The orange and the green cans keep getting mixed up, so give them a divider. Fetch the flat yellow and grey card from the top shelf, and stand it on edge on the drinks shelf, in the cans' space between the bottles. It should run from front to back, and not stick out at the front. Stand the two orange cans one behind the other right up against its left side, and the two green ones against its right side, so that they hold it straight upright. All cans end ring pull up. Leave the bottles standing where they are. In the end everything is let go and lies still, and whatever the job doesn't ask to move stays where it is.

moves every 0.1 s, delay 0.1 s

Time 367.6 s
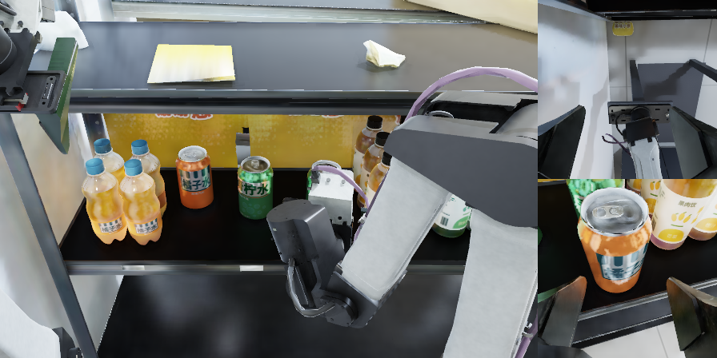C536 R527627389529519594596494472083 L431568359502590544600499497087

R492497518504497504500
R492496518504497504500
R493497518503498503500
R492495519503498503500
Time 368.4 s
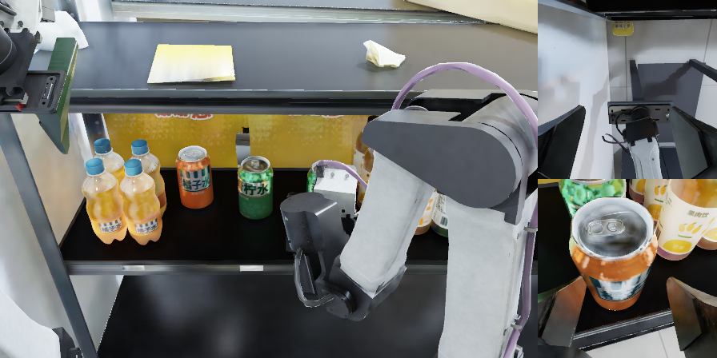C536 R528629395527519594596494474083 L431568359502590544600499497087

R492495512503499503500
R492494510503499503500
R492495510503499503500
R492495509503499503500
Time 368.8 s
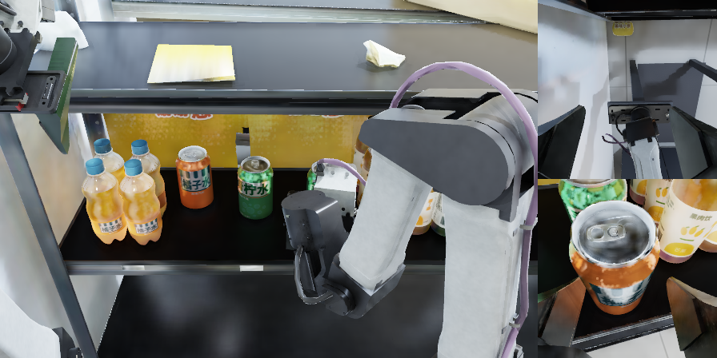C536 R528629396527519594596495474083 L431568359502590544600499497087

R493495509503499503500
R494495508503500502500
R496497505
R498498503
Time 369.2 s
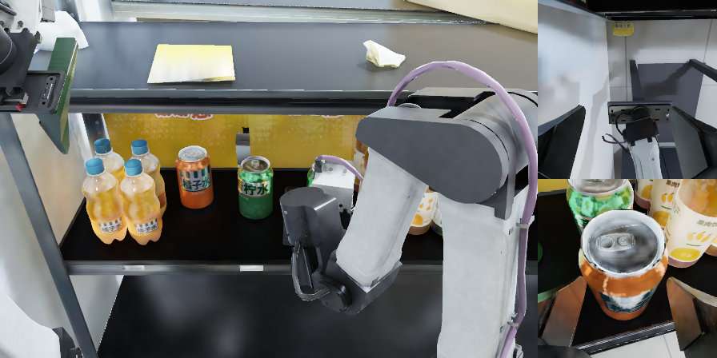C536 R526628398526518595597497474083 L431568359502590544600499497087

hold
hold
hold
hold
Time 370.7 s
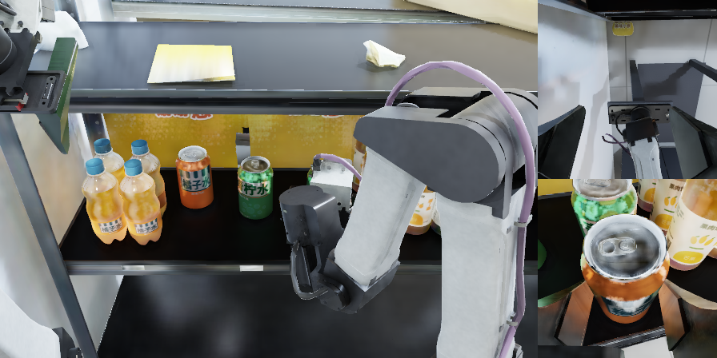C536 R526628398525518595597496476065 L431568359502590544600499497087

R453485496502478502490
R444485496502474503490
R453485498503478504490
R451485499503477504490
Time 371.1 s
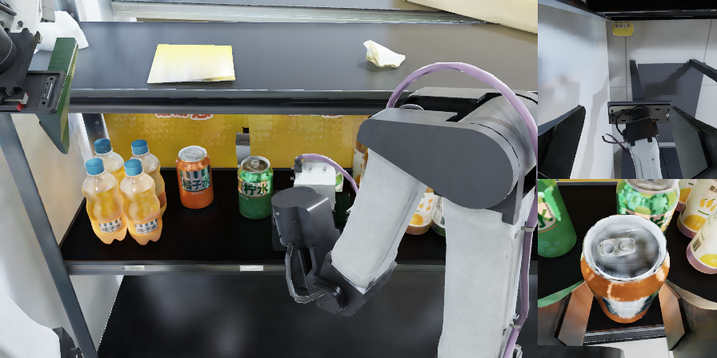C536 R516627397508520598600494493065 L431568359502590544600499497087

R448485499503476504490
R451485500503478504490
R446486501503477504490
R444486502503476504490
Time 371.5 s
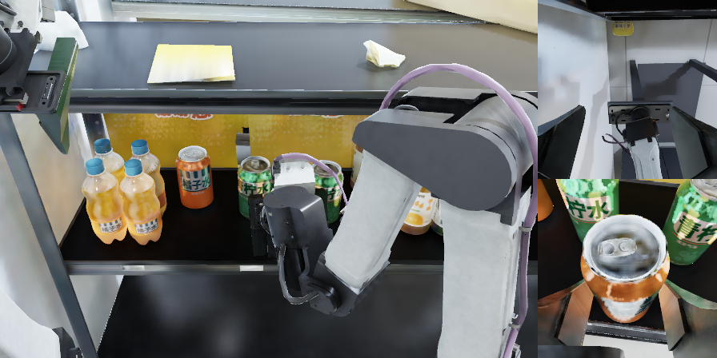C536 R505627396489522597599495512065 L431568359502590544600499497087

R450486502503478504490
R447487502503476504490
R444487502502475504490
R449487502502477504490
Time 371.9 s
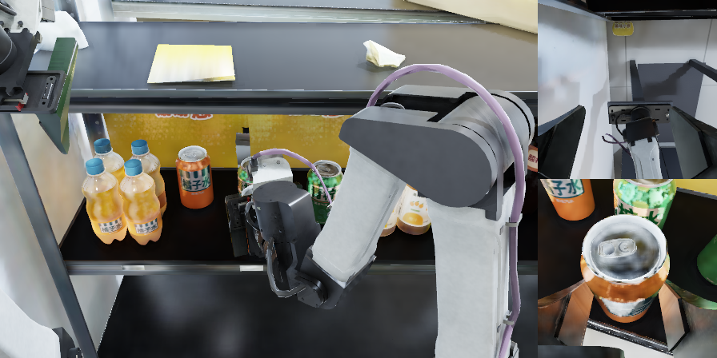C536 R493627398472522593595496530065 L431568359502590544600499497087

R448488504502476504490
R448488506502475503490
R452488507502477503490
R455488511502478503490
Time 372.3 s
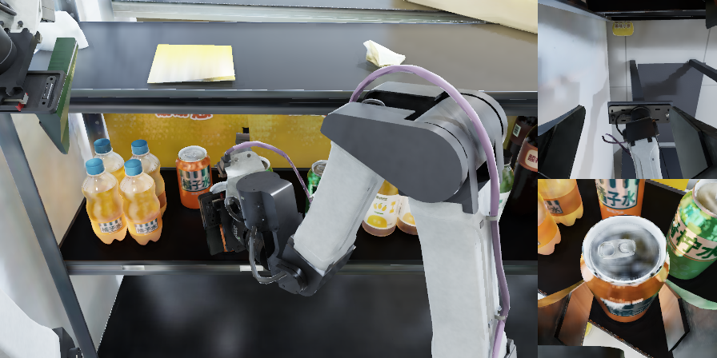C536 R479628399453523585587497549065 L431568359502590544600499497087

R461487515502480504490
R465486517503482504490
R470486516503485504490
R475485513504488504490
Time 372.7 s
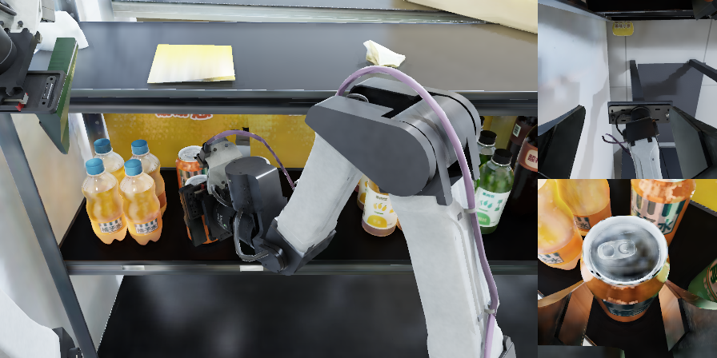C536 R469628404440523576578499562065 L431568359502590544600499497087

R479485512504490505490
R483485511504492505490
R487488507504493504490
R490491504503495504490
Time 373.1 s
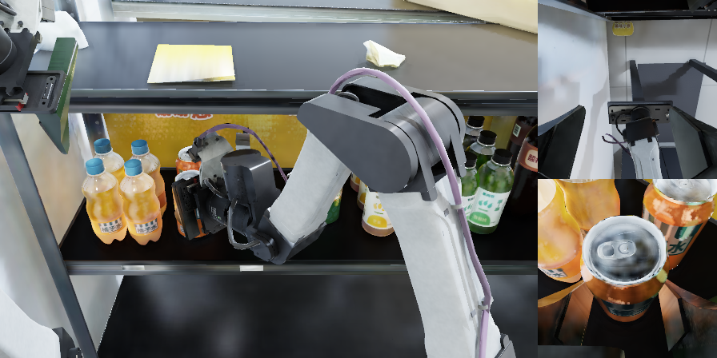C536 R464628408434522572574499567065 L431568359502590544600499497087

R492494503503496503490
R493497502502496503490
R494500502502497503490
R495500501501497502490
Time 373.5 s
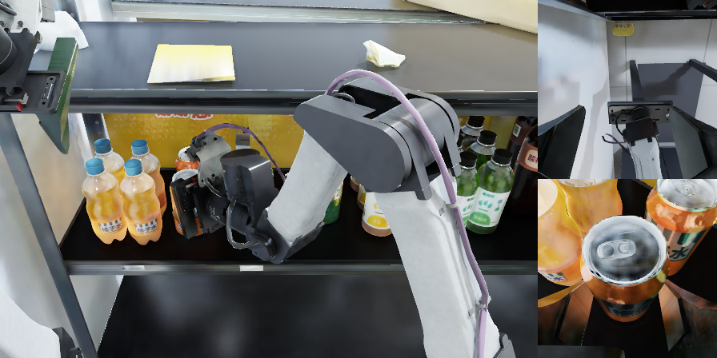C536 R463628409433520571573499569065 L431568359502590544600499497087

R496500501500497502490
R496500500500497501490
R496500500500497501490
R496500500500497501490
R497500500500497501490
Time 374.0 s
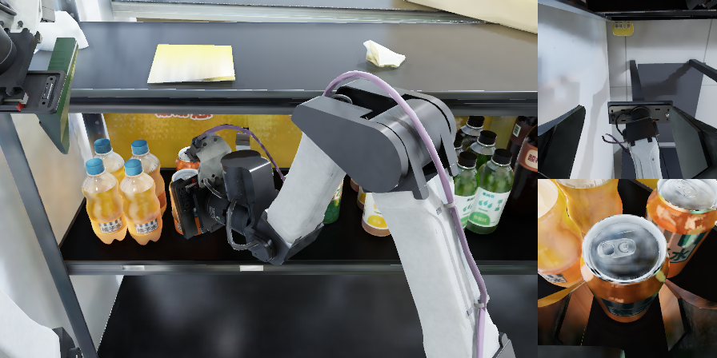C536 R463628409433519571573499569065 L431568359502590544600499497087

R497500500
R498500499
hold
hold
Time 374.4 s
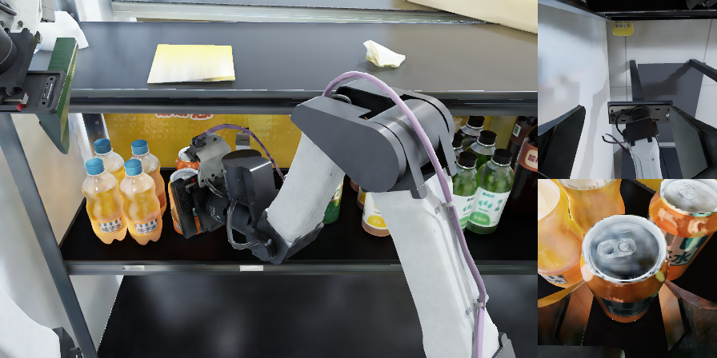C536 R462628409431519570571499570065 L431568359502590544600499497087

hold
R499500499500500501514
R499500499500500501512
R499500499500500501510
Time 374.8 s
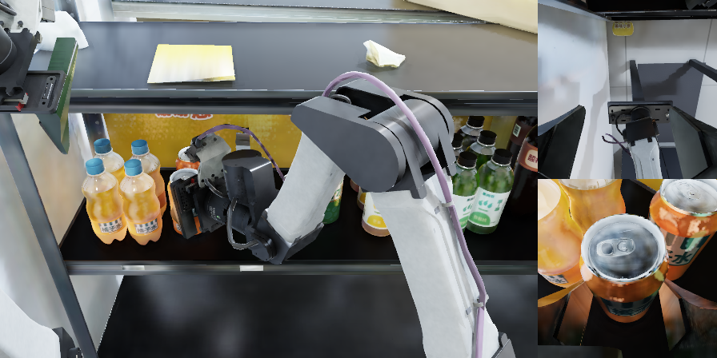C536 R462628409431519570571499571072 L431568359502590544600499497087

R500497500
R500496501
R500496501
R504497496
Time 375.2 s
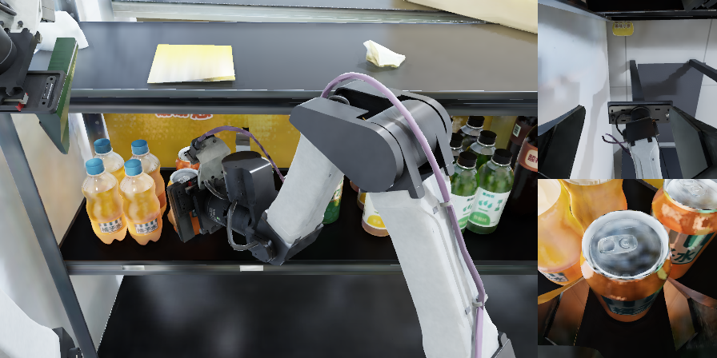C536 R462629409430519569570499571077 L431568359502590544600499497087

R509498492
R513498488
R517499484
R520492481
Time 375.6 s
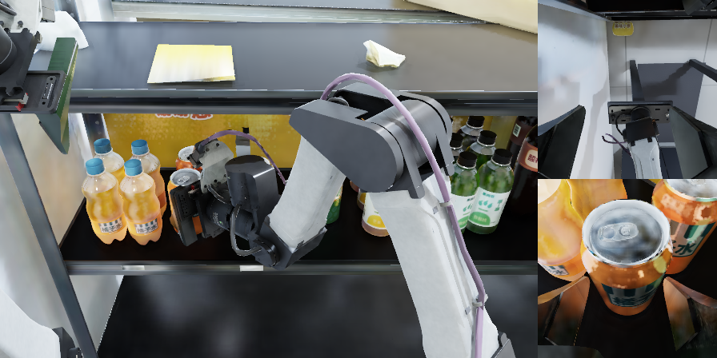C536 R464631407431520569571500571077 L431568359502590544600499497087

R522483480
R521473479501504506500
R519469478500507511500
R515468480498511516500
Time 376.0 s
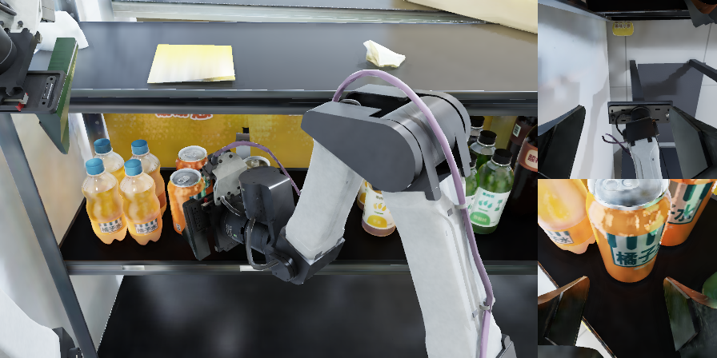C536 R470631400431522569571502570077 L431568359502590544600499497087

R513469482496514519500
R509467482495516521500
R510464483494518523500
R512460484494519524500
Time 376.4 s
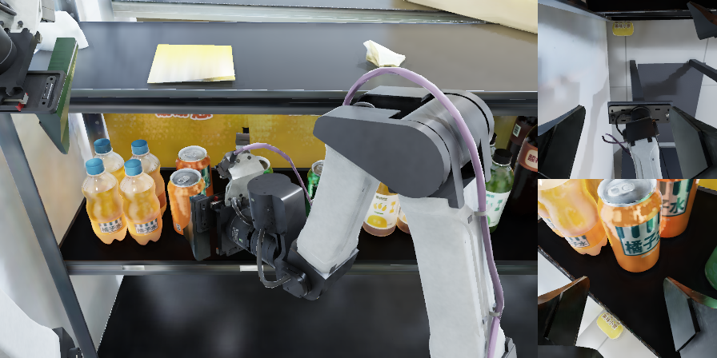C536 R472625394435516575576516563077 L431568359502590544600499497087

R514460485494520525500
R516459485494520525500
R517459484494521524500
R519456484493521524500
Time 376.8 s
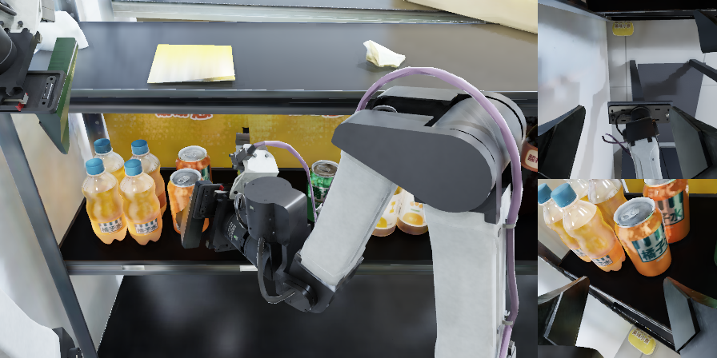C536 R472615388444506583578537550077 L431568359502590544600499497087

R520456484492521523500
R523459485490521521505
R524465486489521518505
R522467488488521516505
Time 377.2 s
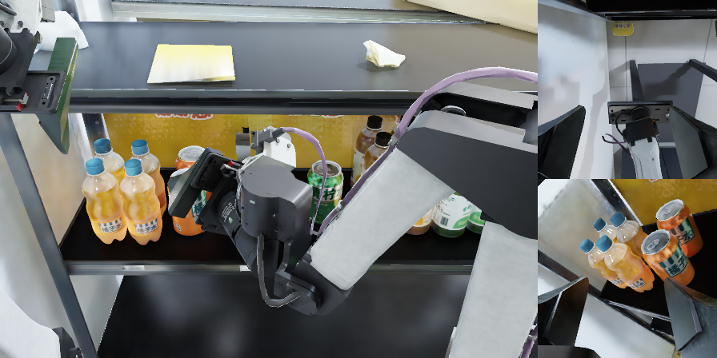C536 R473597382457496590571560537080 L431568359502590544600499497087

R520465490487521516500
R518462492487521517500
R519464493487520516500
R519471494487520515500
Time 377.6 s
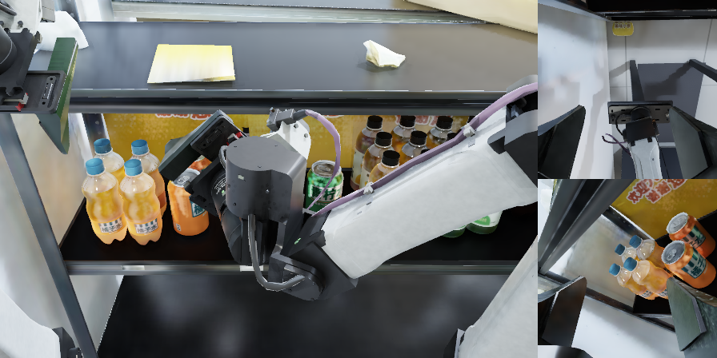C536 R475582379472496596559578521083 L431568359502590544600499497087

R519476495487519514500
R518481495488519515500
R518482496489519515500
R517487503490518514500
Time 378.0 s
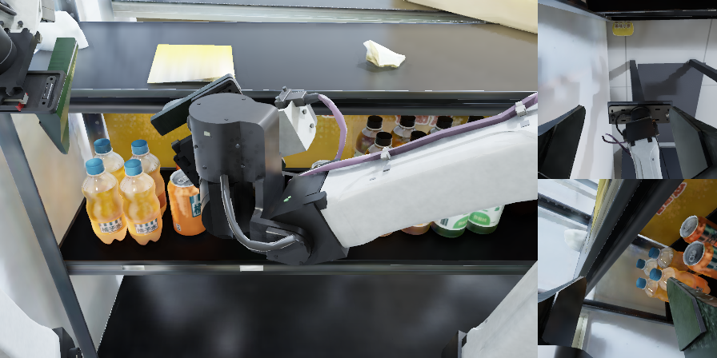C536 R475571377486502599543590504083 L431568359502590544600499497087

R516491511491518512500
R514502519492515506500
R511512525492513500500
R511517529493512496500
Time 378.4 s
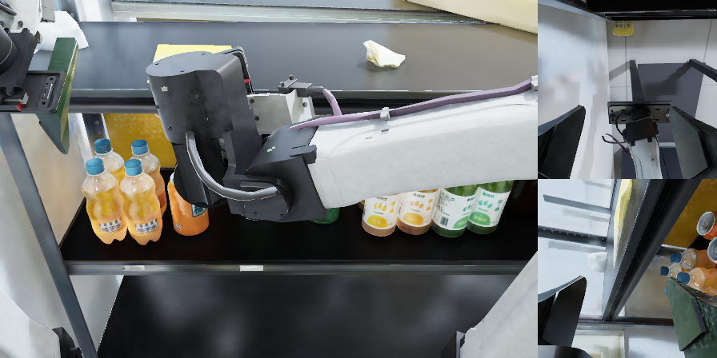C536 R475564380496507600524597494083 L431568359502590544600499497087

R510514530494510496500
R509510519495507496500
R507508516495505496500
R505507514495504496500
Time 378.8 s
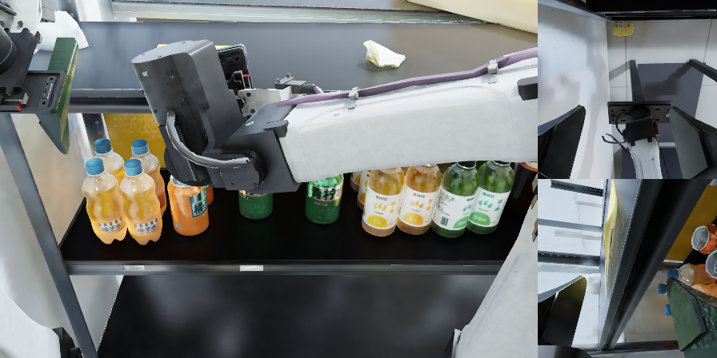C536 R476566389505511599521597488083 L431568359502590544600499497087

R504508516495504496500
R505510512496503495500
R505511509496503494500
R505509508496503495500
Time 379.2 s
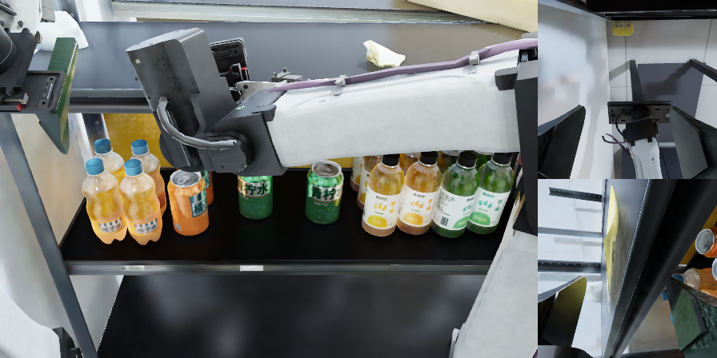C536 R475566393508513599519597486083 L431568359502590544600499497087

R505507509496503495500
R506507510496503495500
R507508510496503495500
R506509509496503495500
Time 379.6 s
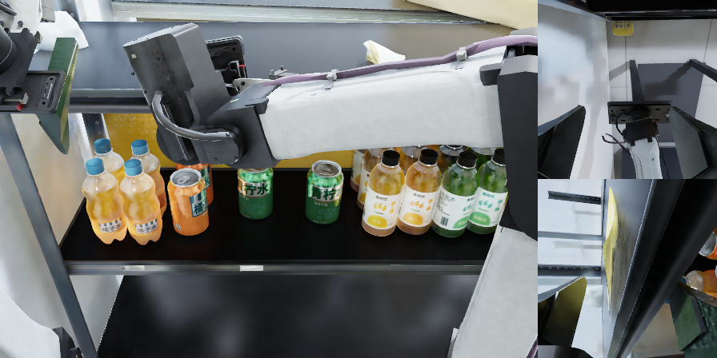C536 R475566396509514599517597485083 L431568359502590544600499497087

R506509506496502494500
R506508503496502494500
R507508501496502494500
R507507501497502494500
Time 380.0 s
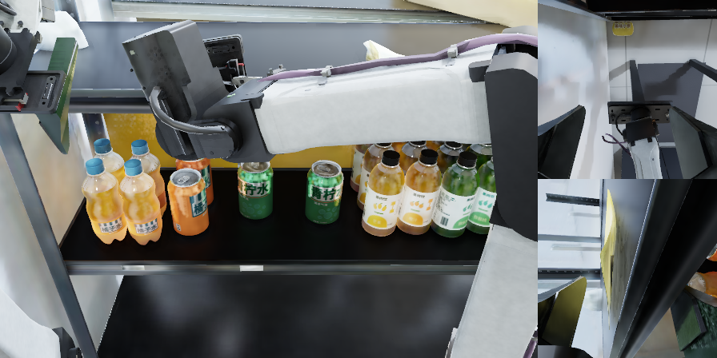C536 R475566398510515598516597484083 L431568359502590544600499497087

R507508501497502493500
R507509501497502493500
R507508501497502494500
R506506501498501495500
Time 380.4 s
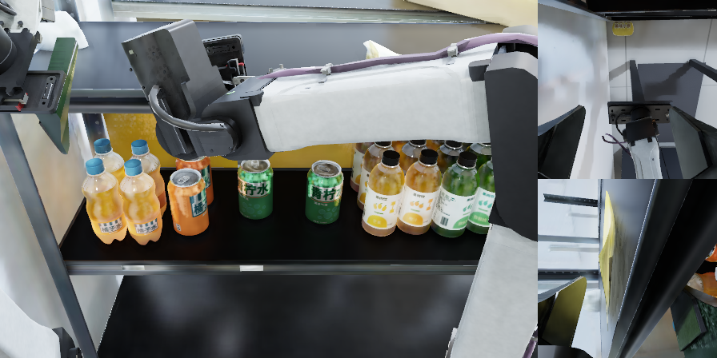C536 R475567398510516598518597483083 L431568359502590544600499497087

R504503500499501496500
R503501500
hold
hold
